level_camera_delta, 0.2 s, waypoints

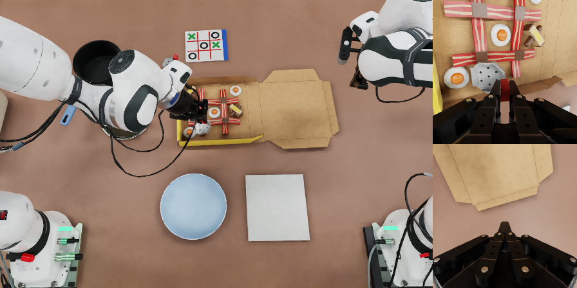R 391 855 521, 1 100 2, 24 -2 97, 0. L -57 932 447, 46 89 2, 89 -46 5, 12. Camera 1032, -1 93 36, 100 1 0

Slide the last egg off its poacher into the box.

R500500500500500500499 L498493495500500500488
